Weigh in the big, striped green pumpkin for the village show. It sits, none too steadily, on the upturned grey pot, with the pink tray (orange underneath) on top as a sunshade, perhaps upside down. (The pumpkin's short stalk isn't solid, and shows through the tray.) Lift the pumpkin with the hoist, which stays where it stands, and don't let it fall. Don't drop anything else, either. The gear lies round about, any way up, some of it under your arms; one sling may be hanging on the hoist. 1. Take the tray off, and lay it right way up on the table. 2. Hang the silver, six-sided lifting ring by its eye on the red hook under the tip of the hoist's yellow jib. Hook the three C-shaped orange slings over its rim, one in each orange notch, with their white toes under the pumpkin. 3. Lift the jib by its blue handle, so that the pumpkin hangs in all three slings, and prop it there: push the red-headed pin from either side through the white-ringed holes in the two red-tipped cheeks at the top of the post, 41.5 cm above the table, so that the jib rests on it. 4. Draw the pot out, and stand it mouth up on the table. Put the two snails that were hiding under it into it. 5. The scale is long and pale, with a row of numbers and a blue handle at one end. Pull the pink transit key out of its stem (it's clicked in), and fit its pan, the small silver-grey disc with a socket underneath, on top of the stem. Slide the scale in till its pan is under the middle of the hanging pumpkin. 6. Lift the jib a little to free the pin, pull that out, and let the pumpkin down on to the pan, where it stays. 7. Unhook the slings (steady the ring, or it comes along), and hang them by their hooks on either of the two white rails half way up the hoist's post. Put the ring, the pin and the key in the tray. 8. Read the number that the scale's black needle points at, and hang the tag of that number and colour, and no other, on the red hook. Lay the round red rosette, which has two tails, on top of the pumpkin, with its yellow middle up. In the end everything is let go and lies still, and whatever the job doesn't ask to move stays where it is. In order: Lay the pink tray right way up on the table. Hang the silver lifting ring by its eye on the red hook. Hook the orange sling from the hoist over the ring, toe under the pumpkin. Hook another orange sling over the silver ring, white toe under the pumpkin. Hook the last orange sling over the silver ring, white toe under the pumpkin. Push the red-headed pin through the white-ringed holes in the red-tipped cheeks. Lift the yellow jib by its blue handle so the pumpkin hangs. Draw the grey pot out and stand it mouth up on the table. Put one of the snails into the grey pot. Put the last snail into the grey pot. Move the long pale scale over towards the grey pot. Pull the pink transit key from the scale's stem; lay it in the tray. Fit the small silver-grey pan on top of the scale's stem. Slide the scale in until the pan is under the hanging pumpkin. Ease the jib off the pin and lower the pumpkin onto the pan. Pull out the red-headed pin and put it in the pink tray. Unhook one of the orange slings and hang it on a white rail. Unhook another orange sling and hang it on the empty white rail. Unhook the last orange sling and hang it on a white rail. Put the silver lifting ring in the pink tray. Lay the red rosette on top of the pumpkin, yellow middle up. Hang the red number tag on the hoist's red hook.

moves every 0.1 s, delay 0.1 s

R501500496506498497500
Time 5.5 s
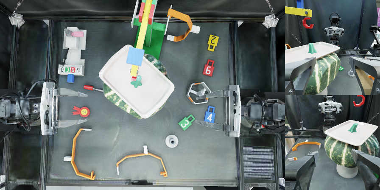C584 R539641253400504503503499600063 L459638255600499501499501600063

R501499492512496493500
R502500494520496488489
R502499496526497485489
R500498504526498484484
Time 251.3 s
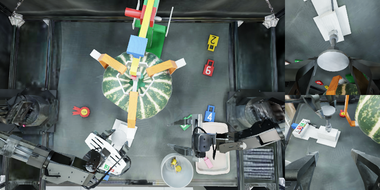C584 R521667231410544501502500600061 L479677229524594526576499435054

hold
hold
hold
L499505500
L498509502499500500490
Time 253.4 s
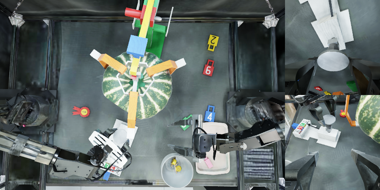C584 R521667231410544501502500600061 L479686229524594523576497435054

L498501500
L498501499
L498501499
L498501500
L498501500
hold
L498501500
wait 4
L499500500500500500514
L499500500500500500510
L499501500500500500507
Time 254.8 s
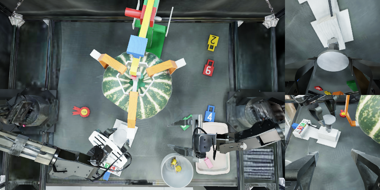C584 R521667231410544501502500600061 L479687229524594524576497435058

hold
hold
hold
L498488496
L496476494
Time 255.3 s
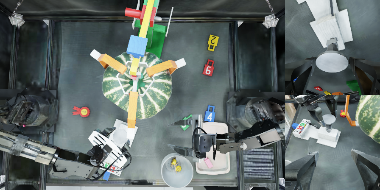C584 R521667231410544501502500600061 L479687230524594524576498435062

L493463488
L491457483
L482470466502494500496
L475483450504487502500
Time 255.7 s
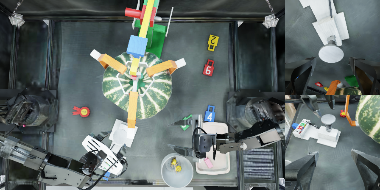C584 R521667231410544501502500600061 L475677226523594526577499436062

L477508438509484504491
L482529437514482505493
L484537437511488504494
L483536437506494502500
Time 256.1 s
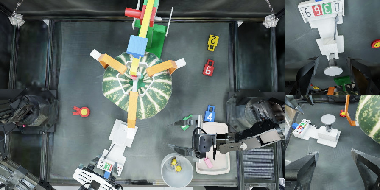C584 R521667231410544501502500600061 L467681206513591540588508453053

L483534439496493498500
L483532442487490495500
L492530464488491496500
L498530486492494498500
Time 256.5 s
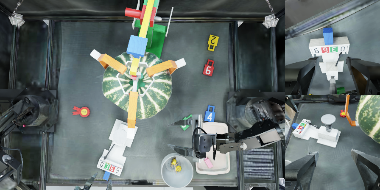C584 R521667231410544501502500600061 L460693186512592538592504461051

L502517496496497499500
L502506498498498499500
L502499500
hold
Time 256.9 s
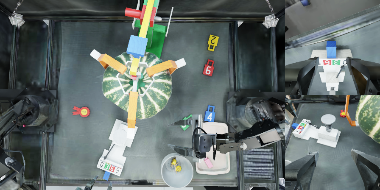C584 R521667231410544501502500600061 L460699183513593533593501463051

L502499501
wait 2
L503512504
L505524508500498500500
L505532510
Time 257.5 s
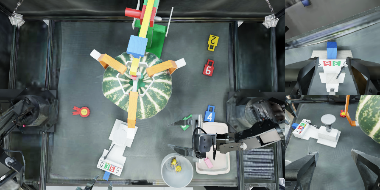C584 R521667231410544501502500600061 L460699183513594533593500464051

L505532510
L503525507
L502519506
L501511505501500500489
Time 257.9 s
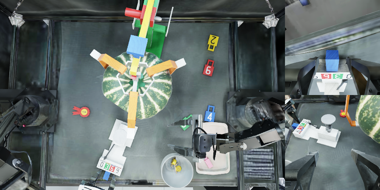C584 R521667231410544501502500600061 L461710185512594533594500465051

L501506504501499500489
L501503503500499500494
L501502502
L501502503
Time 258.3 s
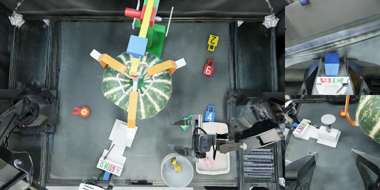C584 R521667231410544501502500600061 L461711186512594533594500465041

L501501503
L501499501500500500492
L501497499500500500492
L501498499500500500473
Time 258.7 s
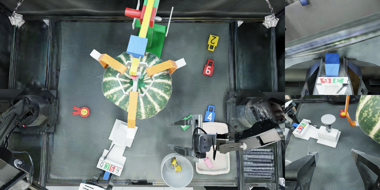C584 R521667231410544501502500600061 L461712186512594533594500465036

L501498499500501500476
L501498499500501500487
L501498498500500500490
L502498499500500500490
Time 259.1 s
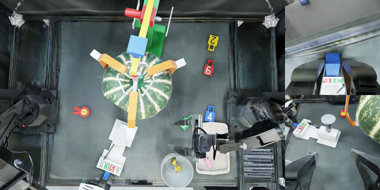C584 R521667231410544501502500600061 L461712186512594533594500465022

L501498499500500500490
L505496509
L510494520499500499490
L513494530
L516494537
L516494534
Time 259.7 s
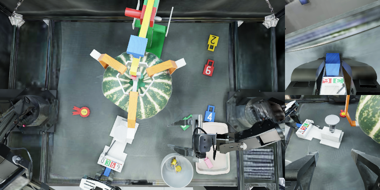C584 R521667231410544501502500600061 L462711190512594532593500464022

L513494530
L512494528
L512495528
L513495530
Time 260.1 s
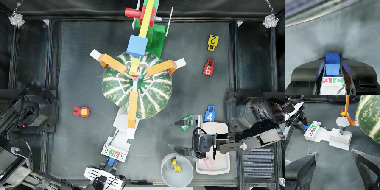C584 R521667231410544501502500600061 L466712201512594532594500465022

L513494530
L513495529501500499490
L512495528
L512495530
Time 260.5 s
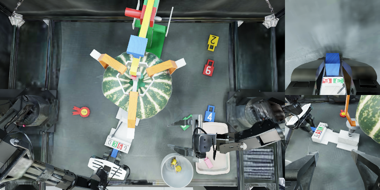C584 R521667231410544501502500600061 L470712210512594532594500466022

L513495533
L513495531
L511495529
L510495527
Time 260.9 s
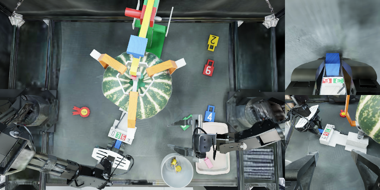C584 R521667231410544501502500600061 L473712218511594533594501466022

L509495524
L508495519
L507495517
L506495515
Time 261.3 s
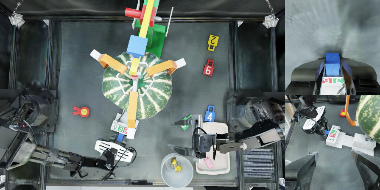C584 R521667231410544501502500600061 L476712226511594532594501466022

L506495514
L505495511
L505495510
L505495510
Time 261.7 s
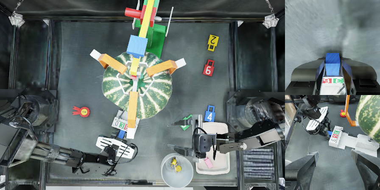C584 R521667231410544501502500600061 L477712229511594532594501466022

L505495511
L505495512
L505495511
L503495507
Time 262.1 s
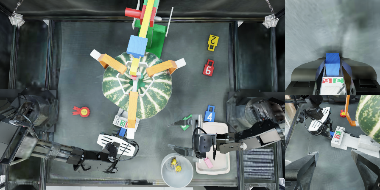C584 R521667231410544501502500600061 L478712232511594532594501466022

L502495505
L501495503
L501495503
L502495503
L502495503
L502495503
L502495502
L502495502
L502496502
L502496502
L501497502
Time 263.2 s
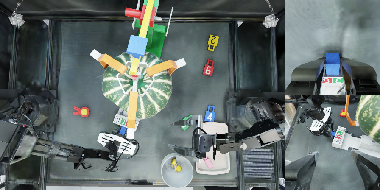C584 R521667231410544501502500600061 L478711233511594532594500466022

L501497501
L501497501
L501498501
L501498500
L501498500
L501498500
L501498500
L501498500
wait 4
R505488503500500503500 L501499500500501500526
R510475506499500507500 L501499500500501500526
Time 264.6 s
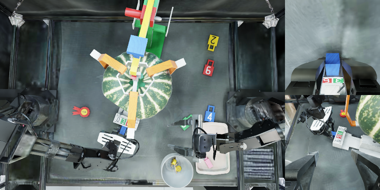C584 R521666231410543501502500600061 L479710233512594532594500465025

R508455517499504511495 L499502500500500500517
R503443527500509514495 L499503499
R494435535501514514492 L499493494
R487430541502517513495 L499483489499500500500
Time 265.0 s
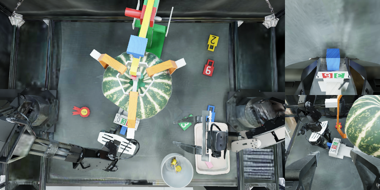C584 R523651236405531506506500600056 L479709234513594533593499464045

R482431544502519511493 L499475487
R481432546501520510495 L499472485
R480433545499520510495 L498473486
R480433546498520510500 L498475487
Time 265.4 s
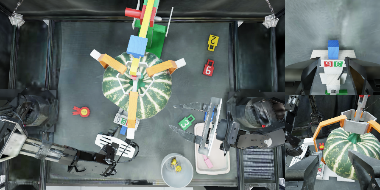C584 R519630249405519525525498597049 L479701233514593533594499465045

R480435546497518510500 L493468491501509501500
R480435547496517511500 L487462495504518502500
R479440546495514510500 L483448501506526501500
R478446542496511509500 L479442506508530501500
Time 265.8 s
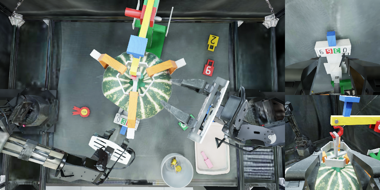C584 R511605266412508546547507588047 L477686232518592534587501451045

R477465534497507506500 L478438515510532501500
R476481527498503503500 L479437522511532502500
R484492515 L481439530512530502500
R493493508 L484440537512529501500
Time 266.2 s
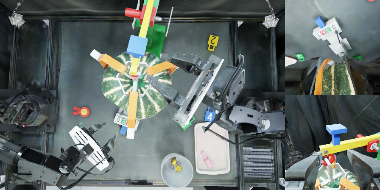C584 R504595277415506553553513584047 L470661238532588534560509421045

R497494502 L488444545513526501500
R498495502 L491447549515523502500
R499495502 L496447551516520501500
R500495502 L499447552518518501500
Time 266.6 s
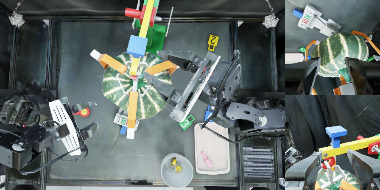C584 R503595277415506553553513584047 L465639254543583536529525408045

R500495502 L503448554520516501500
R500495503 L508448555523515501500
R499496502 L517451556526514501500
R500495502 L525454557528513502500
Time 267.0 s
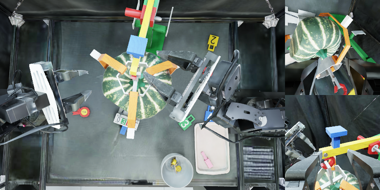C584 R503595277415506553553513584047 L464619275552572546509549413045

R500495503 L538461557530512502500
R500495502 L548469557530512503500
R500495502 L554482552527511504500
R500495502 L556491549524509503500
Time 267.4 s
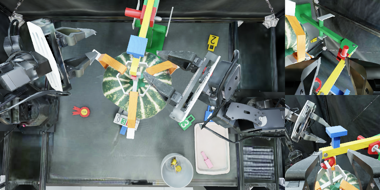C584 R503595277415506553553513584047 L474604295560553560495577436045

R500495502 L549504537515506503500
R499496502 L541512529508504502500
R500495502 L528513516503503502500
R499497503 L518510507
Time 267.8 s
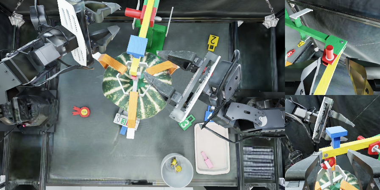C584 R503594277415506553553513584047 L486603307563543565491587451045

R500496503 L513508502
R500496503 L512507501
R500496502 L512508501
R500496502 L512509501
R500496502 L512508501
R500497502 L512509501
R499497502 L512509501
